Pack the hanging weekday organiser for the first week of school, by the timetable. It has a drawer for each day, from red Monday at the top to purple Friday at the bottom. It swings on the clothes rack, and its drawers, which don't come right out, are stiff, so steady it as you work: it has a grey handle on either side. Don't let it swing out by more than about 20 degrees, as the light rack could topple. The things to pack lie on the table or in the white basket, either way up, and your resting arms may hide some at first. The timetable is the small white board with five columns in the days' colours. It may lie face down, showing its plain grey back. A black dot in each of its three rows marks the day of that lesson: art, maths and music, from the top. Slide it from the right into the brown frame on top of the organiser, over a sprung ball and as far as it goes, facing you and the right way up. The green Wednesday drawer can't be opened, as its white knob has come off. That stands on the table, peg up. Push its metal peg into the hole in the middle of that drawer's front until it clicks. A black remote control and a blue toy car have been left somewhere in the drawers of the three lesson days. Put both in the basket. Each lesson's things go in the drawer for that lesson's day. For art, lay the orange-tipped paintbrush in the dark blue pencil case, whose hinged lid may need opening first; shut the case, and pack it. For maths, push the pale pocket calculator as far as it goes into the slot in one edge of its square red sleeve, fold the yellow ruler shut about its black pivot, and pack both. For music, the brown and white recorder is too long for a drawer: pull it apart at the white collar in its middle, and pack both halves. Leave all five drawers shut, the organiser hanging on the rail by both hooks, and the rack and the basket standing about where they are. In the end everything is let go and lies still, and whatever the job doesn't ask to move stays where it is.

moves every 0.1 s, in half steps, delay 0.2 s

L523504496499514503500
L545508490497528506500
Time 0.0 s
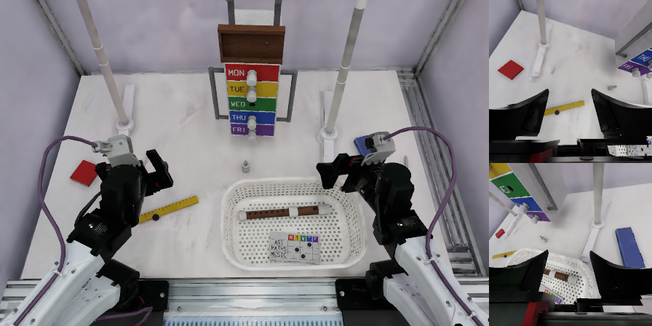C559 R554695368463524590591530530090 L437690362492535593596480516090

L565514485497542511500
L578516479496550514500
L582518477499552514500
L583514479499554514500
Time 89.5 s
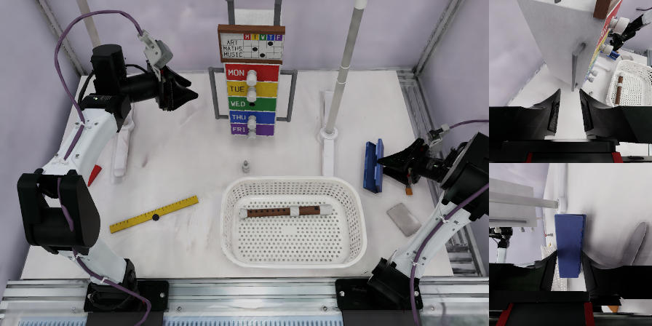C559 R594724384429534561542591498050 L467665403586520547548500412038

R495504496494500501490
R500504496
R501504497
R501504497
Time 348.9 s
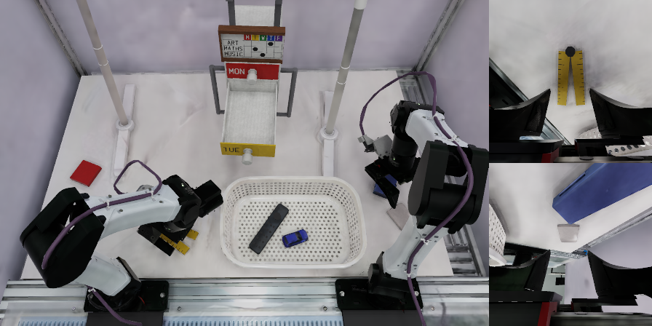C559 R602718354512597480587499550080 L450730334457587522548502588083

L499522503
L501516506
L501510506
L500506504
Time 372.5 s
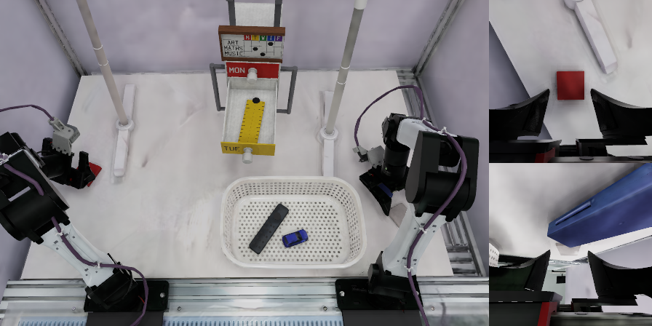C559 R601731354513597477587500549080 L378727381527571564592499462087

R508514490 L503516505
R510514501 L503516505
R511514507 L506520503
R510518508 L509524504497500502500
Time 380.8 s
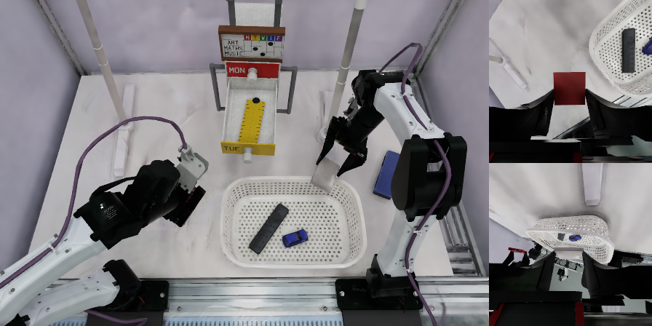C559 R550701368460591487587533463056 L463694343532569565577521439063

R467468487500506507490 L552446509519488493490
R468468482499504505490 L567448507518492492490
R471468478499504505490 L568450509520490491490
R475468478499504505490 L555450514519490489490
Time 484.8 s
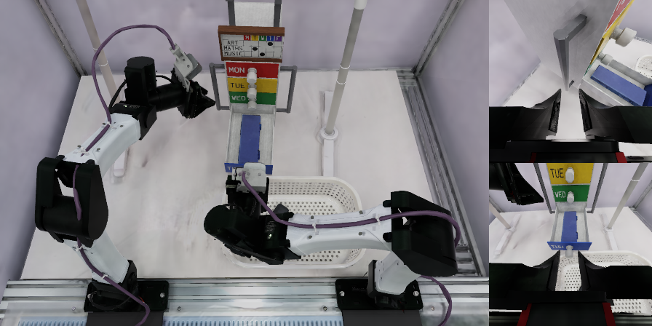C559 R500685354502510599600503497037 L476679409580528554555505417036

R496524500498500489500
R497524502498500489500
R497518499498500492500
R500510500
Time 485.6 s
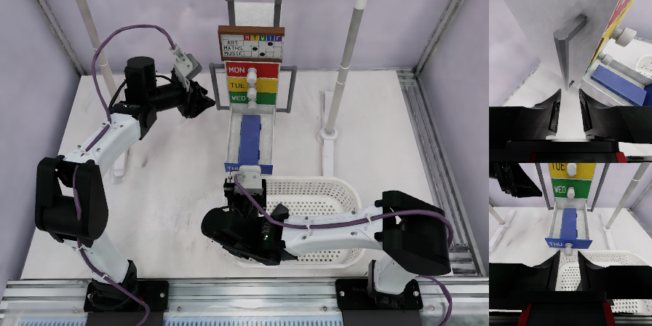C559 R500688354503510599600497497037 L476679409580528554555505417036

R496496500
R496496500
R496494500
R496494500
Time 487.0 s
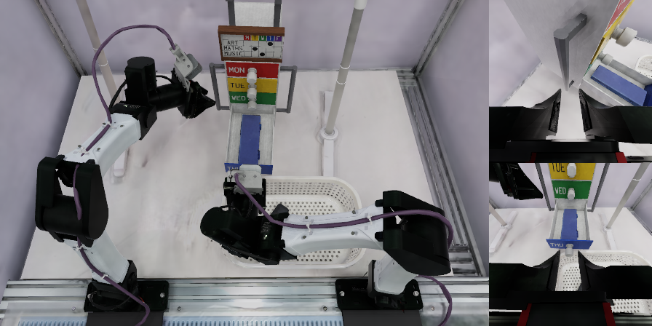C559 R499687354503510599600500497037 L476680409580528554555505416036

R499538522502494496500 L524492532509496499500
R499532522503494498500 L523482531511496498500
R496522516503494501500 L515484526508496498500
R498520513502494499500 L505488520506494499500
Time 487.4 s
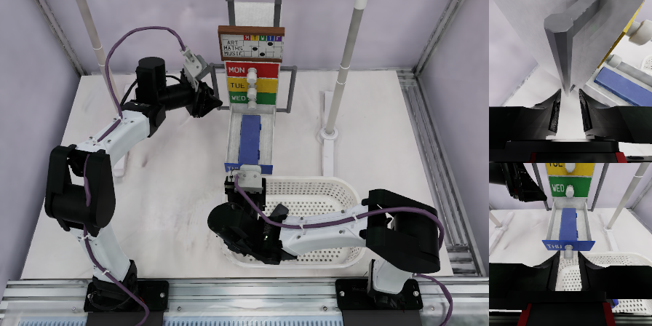C559 R500691357505508600600499495037 L480684413581528552553505415036

R499522510499494498500 L497490515503494498500
R500526512498492497500 L496488514503494498500
R503532512498492497500 L497488511503494498500
R503534512499492494500 L497488511504494500500
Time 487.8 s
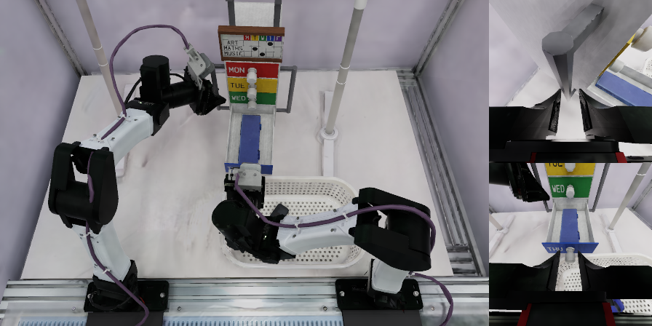C559 R499692360505506600600501495037 L482683414581527552553507415036

R502530508499492494500 L497490511504496500500
R500524504499492494500 L500492507
R501516502498492497500 L500496504
R503516501497494495500
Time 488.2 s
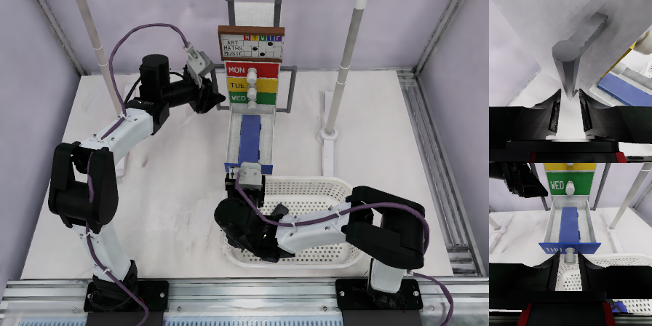C559 R499695362505506600600501495037 L482682416580525554554508416036

R503518501497494495500
R503518501497494495500
R504516500497494495500
R502512499498496497500
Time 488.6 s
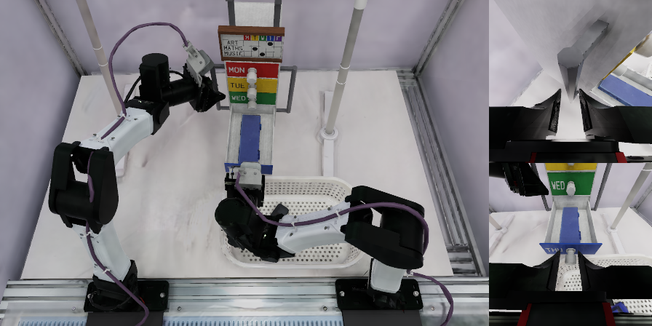C559 R499695362504506600600501496037 L482681416580525555555509417036

R500504500
hold
hold
L501502497498500501464
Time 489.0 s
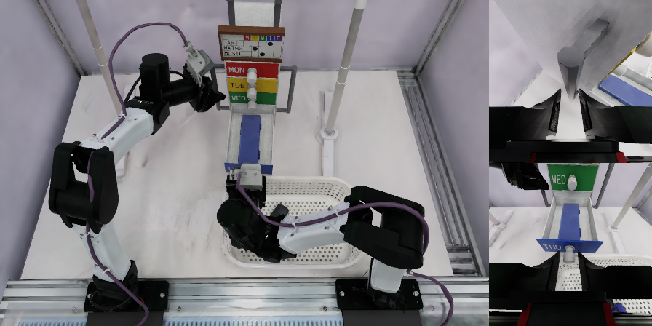C559 R500697362502507600600499498037 L482681416580525555555508417036

L501500497498500501464
L501500497498500501477
L497500499500498500488
L497500499500498500488
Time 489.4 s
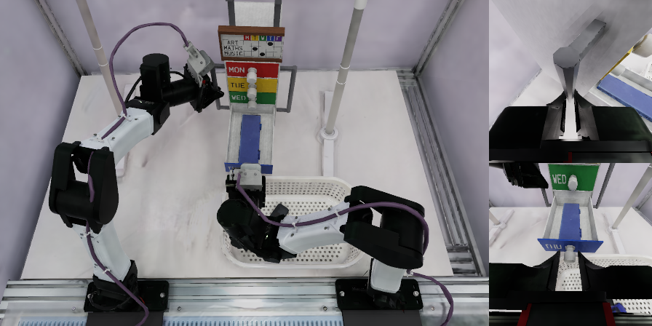C559 R499697362502507600600499498037 L482681416580525554554508416012

L497500499500498500488
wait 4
R502492527502500499500 L505500488497504499490
R502484555 L509500476492508498490
R501478581 L509500472492506498490
R499474596 L507502465487508498490
R497464609503500505500 L511502456485510497490
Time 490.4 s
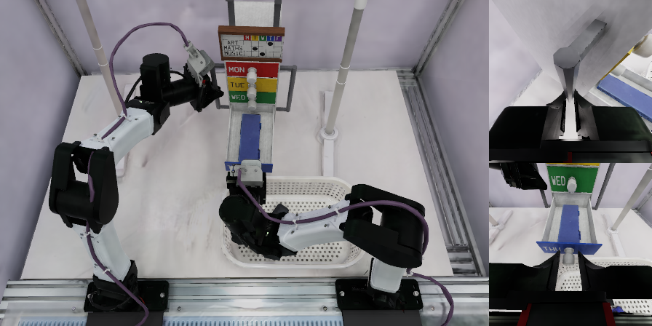C559 R500697365502508600600498498037 L482681417579525556555509417013

R495456614506502506500 L512504446479512496490
R497456613507502508500 L512504442477512497490
R497456613507502508500 L512504437477512497490
R499458609505500509500 L513504435475512496490
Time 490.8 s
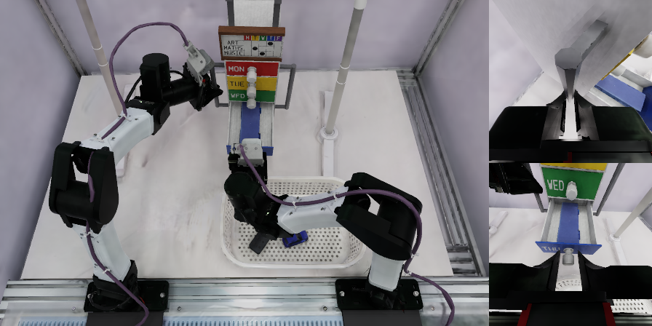C559 R501696378502509600600496499037 L482681417578525557557510418013

R500460607503500510500 L511502433475512496490
R503466591502500508500 L513502435476512495490
R504472577 L512502437476512495490
R506476566500502504500 L513502439478512494490
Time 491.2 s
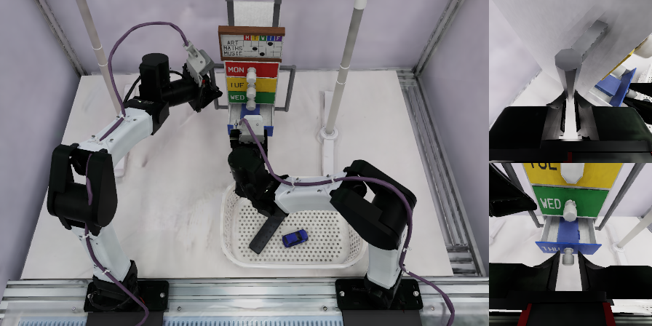C559 R501694391502509600600498499037 L481681415578527557557508418013

R509480562 L512502442479512496490
R507482552 L513502444479512496490
R507484540502504503500 L513502444481512495490
R507484531502506503500 L512502446481512495490
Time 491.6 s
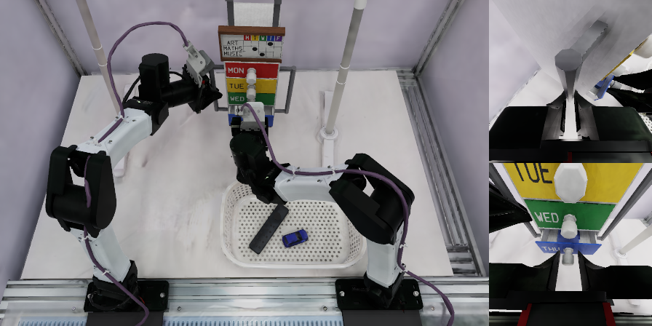C559 R501692398501510600600498499037 L481681414578528556557507418013

R506486526502506503500 L513502448481512495490
R506486526502506503500 L513502448481512495490
R506486526502506503500 L513502448481512495490
R506486494502506503500 L507502456484508496490
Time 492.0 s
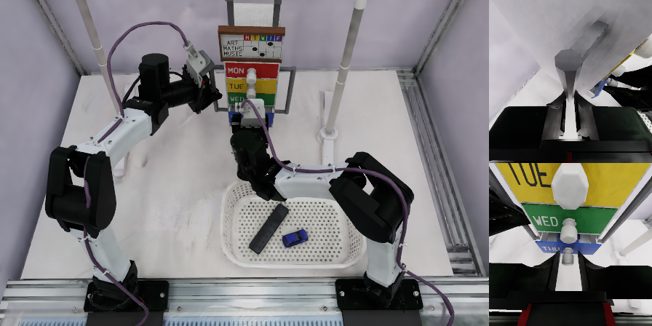C559 R501692399501510599600498499037 L481681414578529556557506418013

R506490455502504503500 L500502468486506496490
R504492440 L496502477491504496490
R500488414501502506500 L497502483492504498490
R491478398503500510500 L495502491
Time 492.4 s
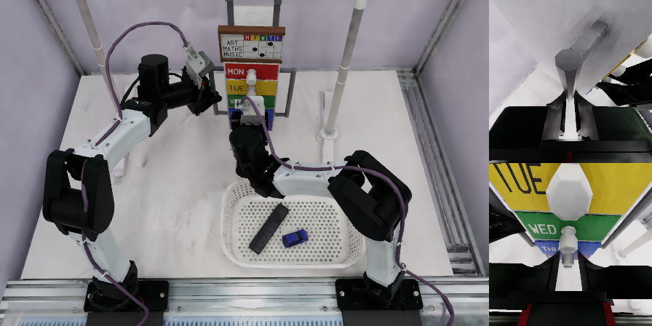C559 R502692400503510599600497497037 L481681411578531554556503417013

R489474407504498511500 L495502499
R486448425503496512500 L492502507
R492428447500498512500 L493502509
R497434460498500508500 L493502509
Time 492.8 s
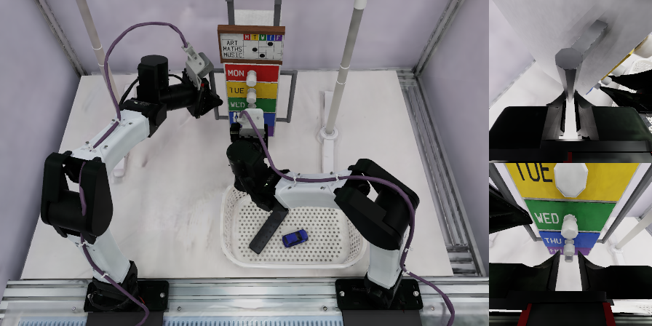C559 R501691391503509600600498497036 L482681408579532552555498416013

R496414470495500508500 L495502508
R496410474491500505500 L497500506
R498428473489500502500 L497500506
R502436471490500499500 L497502506
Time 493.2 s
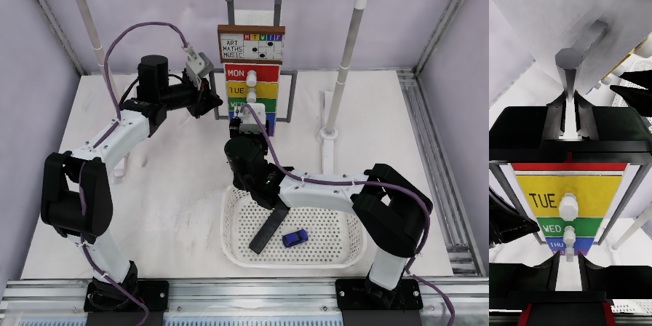C559 R501682389504510599600501496036 L482681408579532552555498416013

R503452470489498497500 L497500506
R503460470490498494500 L499500505
R502458471492498498500 L499500505
R502460471494498501500 L499500505
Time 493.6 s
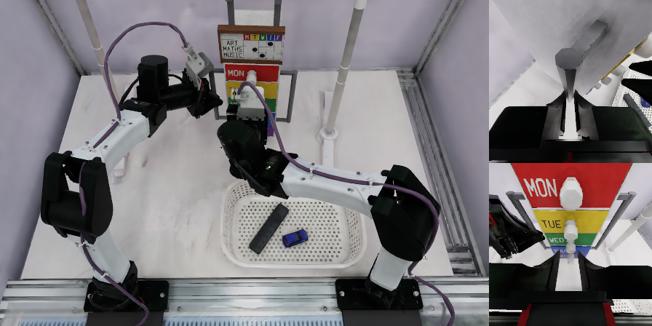C559 R501673389505514599600500495036 L482681408579532552555498416013

R502464476 L498500504
R502466480 L499500505
R503466485 L499500505
R500462488500496507500 L499500505
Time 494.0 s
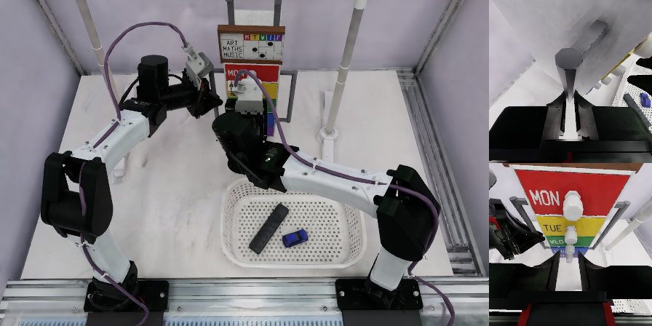C559 R501670389506518598600497494036 L482681408580532552555498416013

R496460489500496507500 L498500504
R491466484500494507500 L499500505
R487476482500492507500 L498500504
R487486478499492505500 L499500503
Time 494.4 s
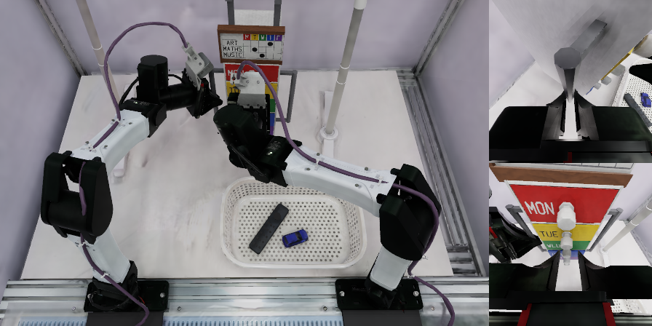C559 R503667391508518598600496492036 L482681408580531552555499416013

R486488476499492505500 L499500503
R486488476500492504500
R484486477501492506500
R488484479501494506500
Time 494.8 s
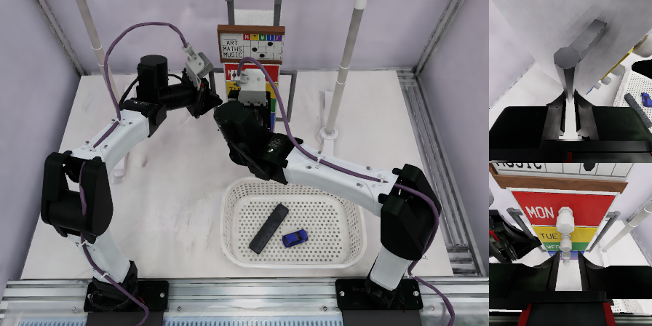C559 R503666391508519598600496492036 L482681409580531552554499416013

R490486483501494506500
R494488485500496504500
R498494492
hold
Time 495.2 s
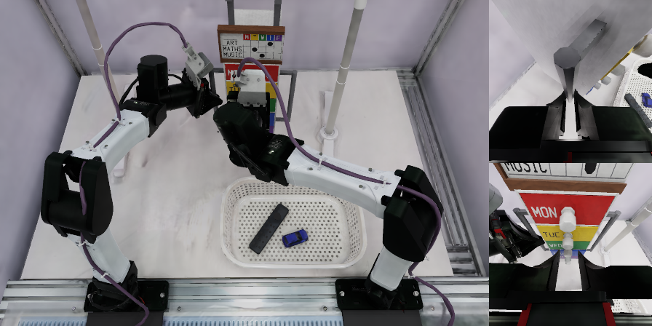C559 R502665389506519598600498495036 L482681409580531552554500416013

R501506502
R498506501
R498506501
R499506503
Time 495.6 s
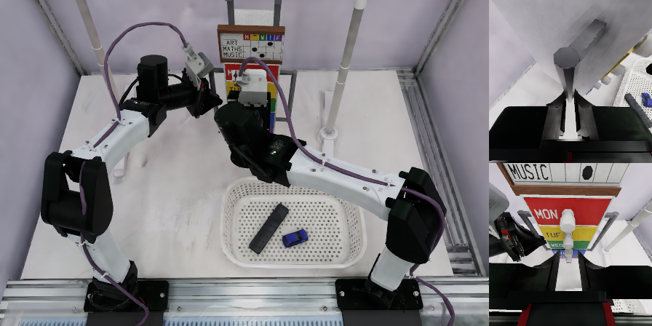C559 R502664388505519598600500495036 L482681409580531552554500416013

R499504503
R499504503
R498504501
R498504501
R498504501
R496504521
R495506538501498497500
R494504552
R496504560
R503500561502502499500 L508502490499504498490
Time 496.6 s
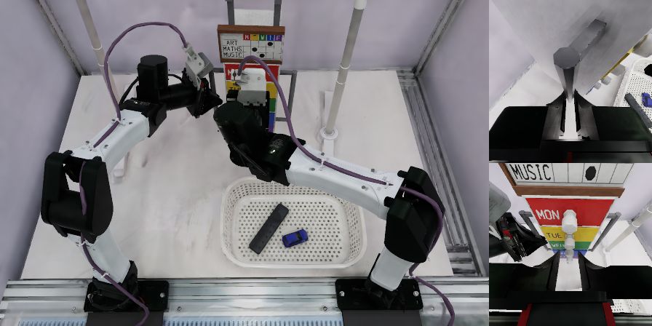C559 R501664390504519598600500496036 L482681409580531552554500416013

R508494558503502501500 L518502480495508496490
R508492549 L517502481495508496490
R507492543505502501500 L517502481495508496490
R502494531 L517502481495508496490
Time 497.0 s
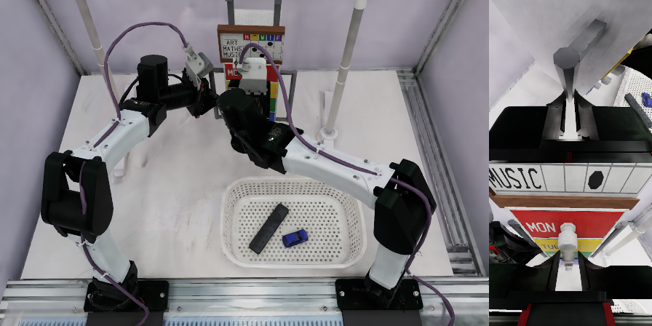C559 R502665397506520598600499494036 L482681409580531552554500416013

R501492530 L517502478495508496490
R503492528 L519502477492510495490
R502492527 L516502476492508495490
R502492527 L513502478492508495490
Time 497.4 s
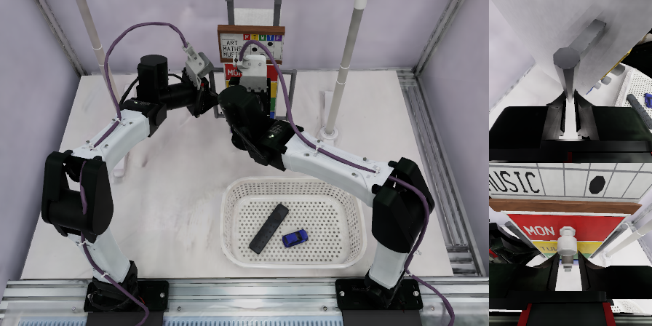C559 R502665399505520598600498495036 L482681409579531552555501416013

R502492527505502504500 L513502478492508495490
R503492524505502504500 L514504480494508497490
R503492521505502504500 L513502478494508497490
R503492489504502507500 L506504487494504497490
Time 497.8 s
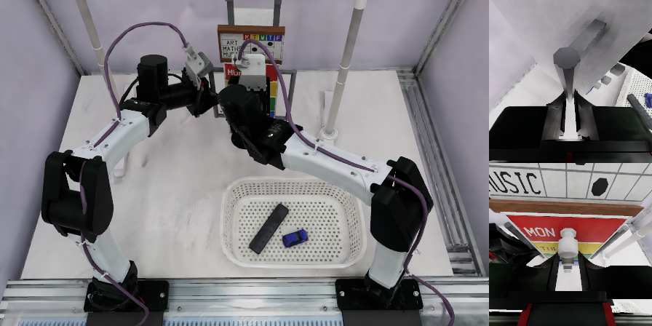C559 R502665399505520598600497495036 L481681410579531553555501417013

R503492459505502509500 L499502494496500498490
R502492445505502509500 L496502498497498499490
R500504421503502505500 L496502498
R500516402500502500500 L494502501
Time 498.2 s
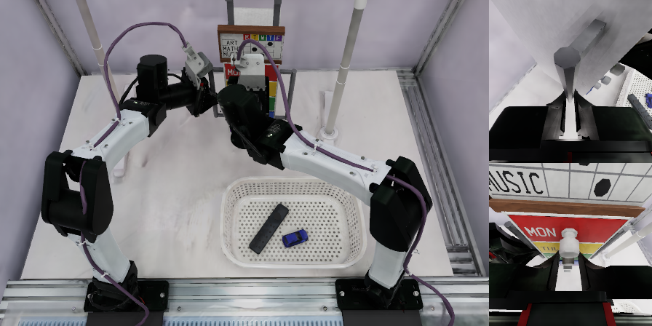C559 R502665399505519598600497495036 L481681409579531552555501416013

R503522398 L491502505
R509544420500502496500 L491502505
R518566448503502494500 L491502505
R523586468505504492500 L491502505
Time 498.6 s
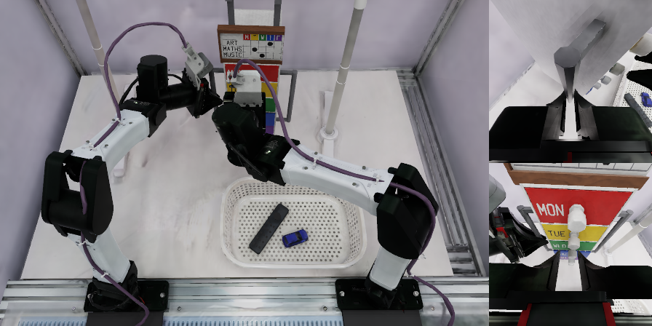C559 R499668390503519598600498498036 L482681409580531551554499416013

R522562475504504495500 L491502505
R514556480508504498500 L491502505
R509564483511504498500 L493500504
R509574481509504495500 L495500503
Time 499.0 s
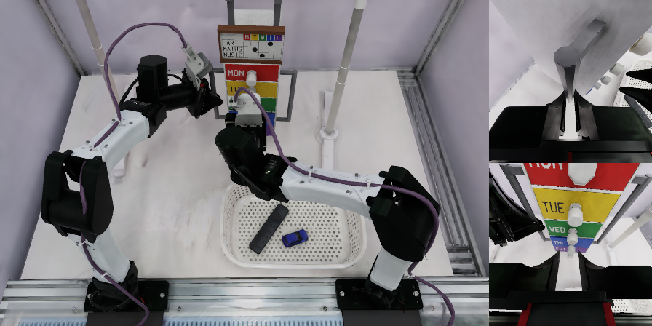C559 R500678387502518598600497499036 L482681409580530551554499416013

R510580485505504492500 L496502505
R508564490507504496500 L494502506
R508538498507502500500 L494500506
R505528501506502499500 L496500505
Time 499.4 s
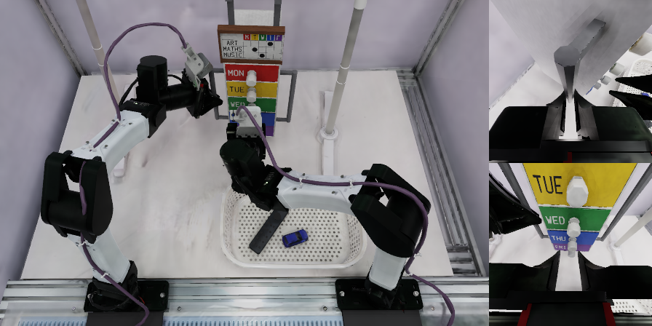C559 R499687387502513599600499499036 L482681408580530551554499416013

R509518516 L498500504
R511514526501500495500 L498500504
R510514536499500494500
R510510545499500494500
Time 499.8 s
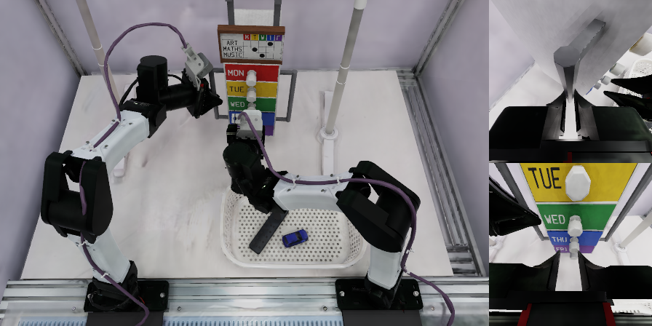C559 R499689390502509600600502498036 L482681409580530552555500416013

R517504548499504494500 L516504476491512496490
R527502554499506494500 L531506458486520492490
R531500553497508495500 L534506455485524490490
R538498557498510497500 L534506452481524488490
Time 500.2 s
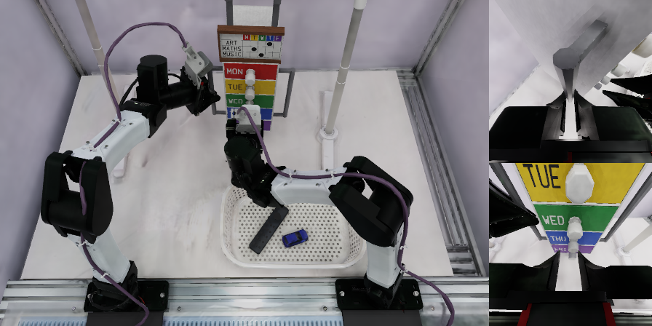C559 R498691395500508600600502500036 L480680412576530558559506419012

R540496548498510497500 L538508447478526487490
R543494542501512497500 L541508443477528485490
R544494535501512497500 L543510440476530486490
R545492534501514497500 L545508439475530485490
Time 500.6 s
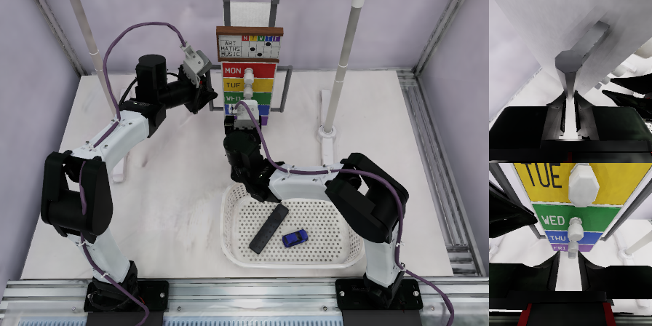C559 R496691398498509600600501502036 L478680414573530561561510422013

R544492532501514497500 L545510439475530485490
R544494532501514497500 L545510439475530485490
R544492532501514497500 L545510439475532485490
R544492532501514497500 L547510438475532485490
R541494506501514497500 L537508448478526487490
R536494486501514497500 L530508457480522489490
R535496472501512497500 L524508462482520490490
R536496467501512497500 L521506464482518490490
R536498458498512497500 L522506466482518490490
R531498454497510495500 L520506467485516490490
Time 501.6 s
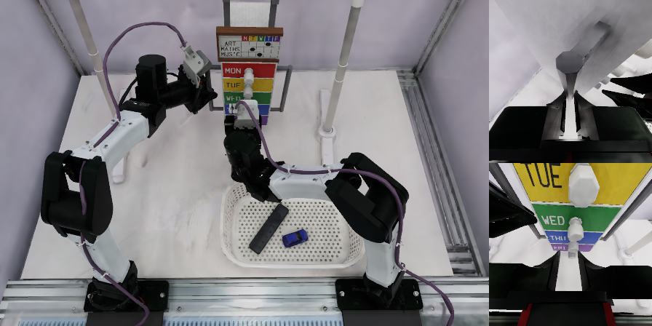C559 R496691398498509600600501502036 L478680413574530561561509421013

R521496448498508497500 L516502476490514494490
R515496447 L509500488495508496490
R511498445 L510500489495508496490
R511500447 L510500489495508496490
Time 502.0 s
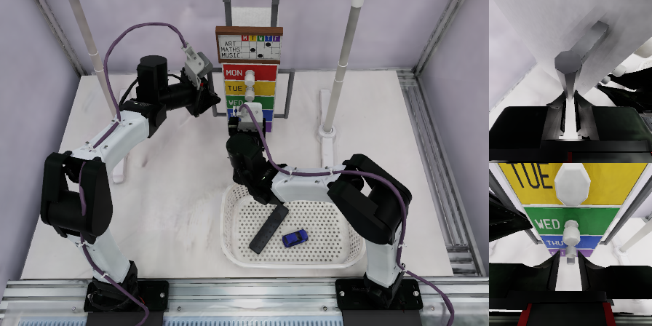C559 R499691396502509600600501498036 L480681410577531556558502418013

R512498449 L508500490498508497490
R513498451496502498500 L508500490498508497490
R513496455 L509500492498508497490
R514498461 L508500493498506497490
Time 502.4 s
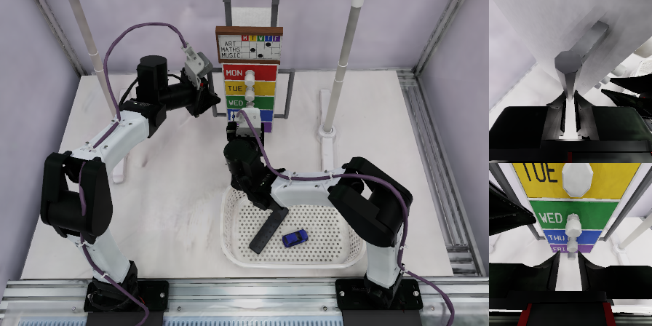C559 R499692393502509600600500498036 L480681410577531555557502418013

R516500465 L507500496
R517504467 L503500498
R516506468495502496500
R516506468495502496500
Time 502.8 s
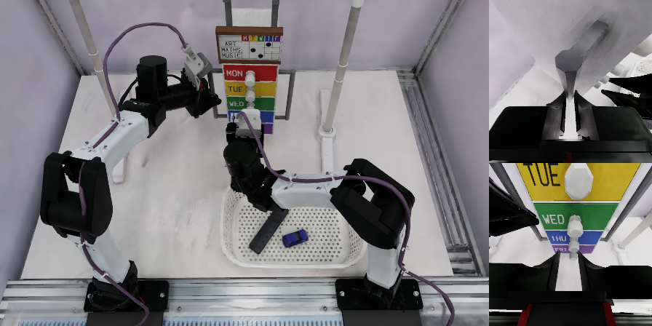C559 R498691392502508600600501498036 L481681409579531553556501417013

R513502471
R509502483
R506504494 L500500504
R504508500 L500500504
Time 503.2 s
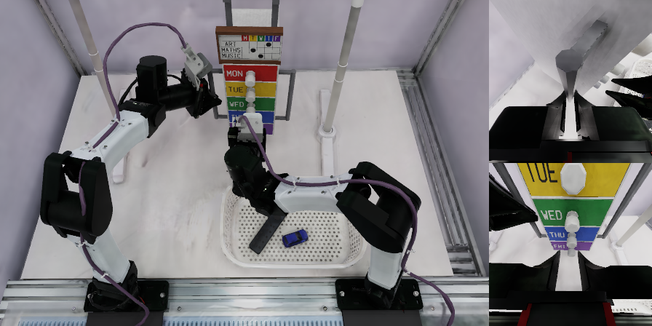C559 R500690388502509600600500498036 L481681409579531552555500417013

R503508501
R500506500 L500500504
R498504501 L500500504
L500500504
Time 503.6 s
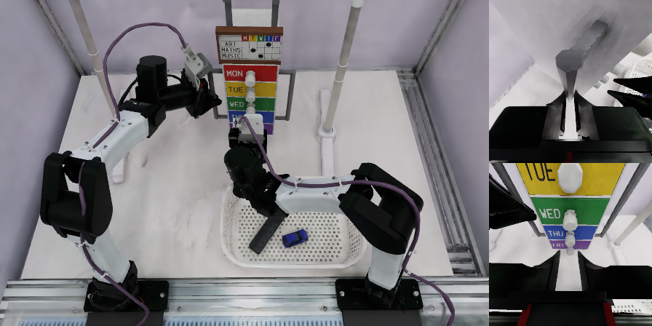C559 R501691387503510599600499497036 L481681409579531552555500416013

L500500504
L500500504500500500526
L500500504500500500526
L499500505501498502524
L496498509
L493496509504494502500
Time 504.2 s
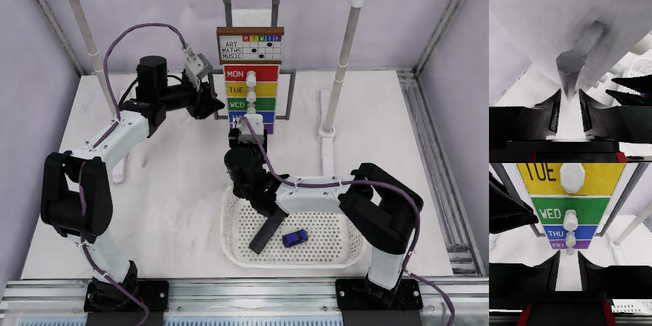C559 R501691387503510599600499497036 L482681408581531550553499415036

L492496510504494502500
L493496509504494502500
R509502483500500500540 L486490499
R518502464500500500540 L480486489503498501500
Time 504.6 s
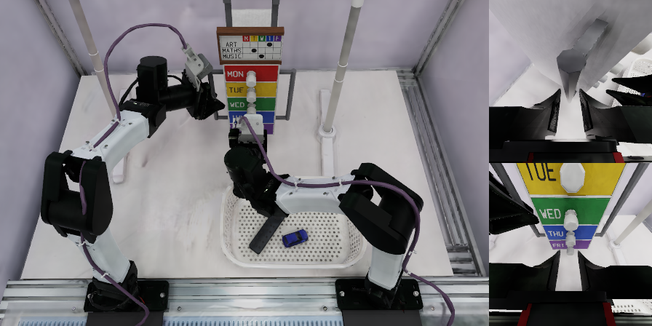C559 R501691387503510599600499497036 L482681408580531551554499416037

R527502452500500500533 L473482481
R530488445502500503506 L468480473
R528472453505502509500 L458476460
R528470460506504510500 L455476448
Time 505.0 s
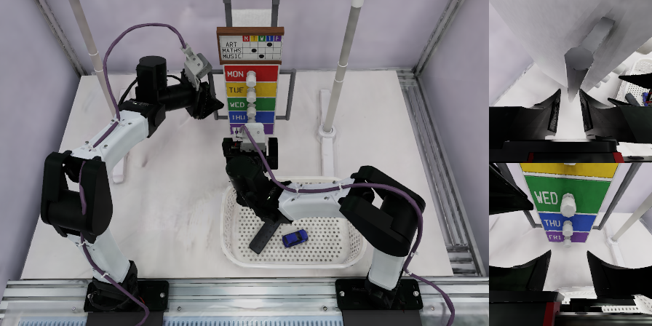C559 R503695383502512599600495498078 L480681409579531552555499417037

R523478468505504509500 L450480434503506501540
R520484474504504507500 L450488427500506500540
R515484482501502506500 L462494436500508500531
R512482488502502508500 L470498441498508501500
